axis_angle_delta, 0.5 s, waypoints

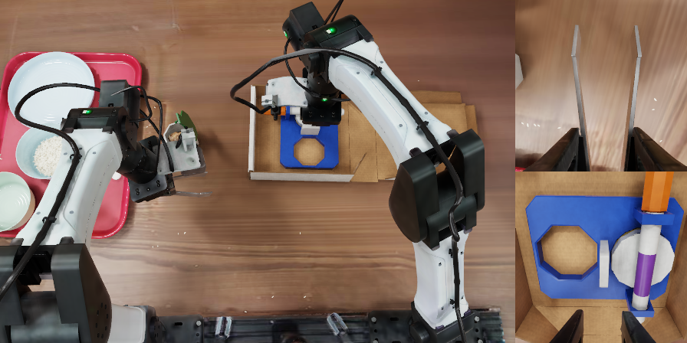R 392 -70 114, 1 -1 -100, 100 -6 1, 23. L 268 208 106, -5 -26 -96, -96 -25 12, 33. Camera 45 44 905, 29 0 -96, -2 -100 -1

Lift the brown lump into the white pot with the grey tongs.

right position: 0.3 6.6 1.4; rotation: 1.00 -0.02 0.07 11.6; gripper: 1.3
left position: -4.9 -6.3 -3.2; rotation: -0.91 -0.32 -0.25 31.2; gripper: 3.2
